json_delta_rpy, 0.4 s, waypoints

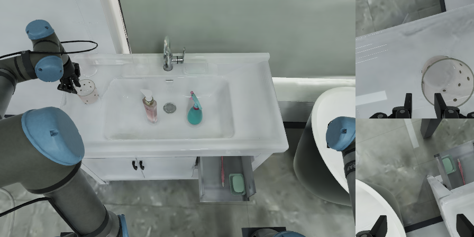R 291 -547 237, -1 0 -100, 35 94 0, 87. L 626 406 120, -1 0 -100, 97 -26 -1, 31. Camera 36 0 972, 46 -2 -89, -2 -100 1

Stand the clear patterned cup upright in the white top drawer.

{"right": {"position": {"x": 0.1, "y": 0.1, "z": 0.2}, "grip": 1.00}, "left": {"position": {"x": 4.4, "y": 1.4, "z": -64.2}, "rotation": {"roll": 0.0, "pitch": 0.1, "yaw": 0.0}}}
